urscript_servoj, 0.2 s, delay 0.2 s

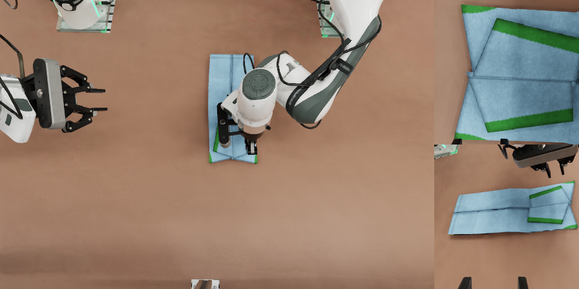R joints 4 20 9 -82 36 86 -80, 554 -244 390, -36 58 -73, 92 10 -37, 39. L joints -19 36 -20 -95 18 127 38, 550 120 108, 2 2 -100, -100 -6 -2, 33. Camera 873 28 1040, -32 -1 -95, -2 100 0
servoj([0.0663, 0.3481, 0.1516, -1.4290, 0.6329, 1.5033, -1.4021]) # right
rq_move(143) # right
servoj([-0.3401, 0.6246, -0.3471, -1.6498, 0.3065, 2.2201, 0.6629]) # left
rq_move(161) # left

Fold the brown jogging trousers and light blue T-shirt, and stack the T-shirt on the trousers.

rq_move(144) # right
servoj([-0.3004, 0.6780, -0.3715, -1.6001, 0.3042, 2.2266, 0.8369]) # left
